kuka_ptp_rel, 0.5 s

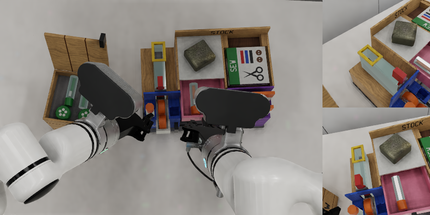R joints 62 93 -140 -117 39 89 102, 349 -53 159, 48 13 -87, -3 -99 -17, 22. L joints -29 -106 113 112 -32 -81 -14, 375 57 142, 45 -36 -82, -64 -77 0, 24. Camera 165 10 905, 28 1 -96, 5 -100 0

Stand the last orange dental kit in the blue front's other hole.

R: PTP_REL {A1 -0.85, A2 1.64, A3 -5.58, A4 -2.38, A5 -9.40, A6 1.37, A7 -1.09}
L: GRIP(23.3)
